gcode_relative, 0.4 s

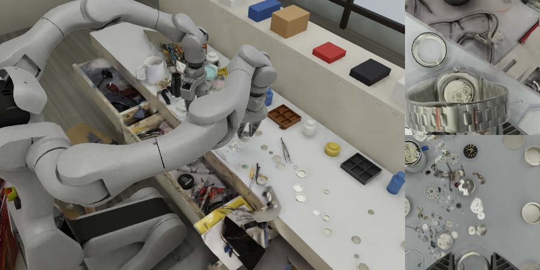R 633 -64 70, 9 19 -98, 92 -39 1, 32. L 584 170 17, 0 0 -100, -53 85 0, 38. Camera -51 -752 999, 42 58 -70, 81 -59 0

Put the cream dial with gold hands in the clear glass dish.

T1 G91 G1 X0.0 Y0.0 Z0.0 A0.0 B0.0 C0.0 S19.7
T2 G91 G1 X-1.0 Y-0.4 Z-0.4 A-0.2 B0.0 C-0.1 S23.9
